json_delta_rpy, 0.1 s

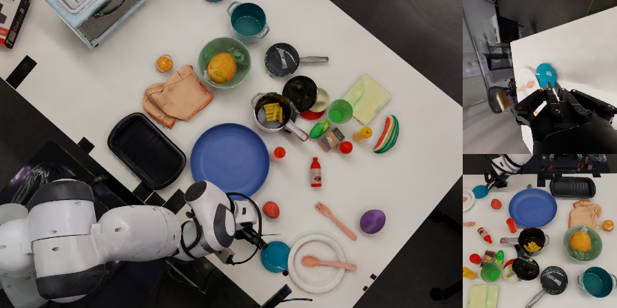R 392 -446 50, 0 -70 -71, 1 71 -70, 15. Camera 415 -299 1410, 9 8 -99, 66 -75 0

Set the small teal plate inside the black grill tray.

{"arm": {"position": {"x": 0.0, "y": 0.1, "z": -1.1}}}
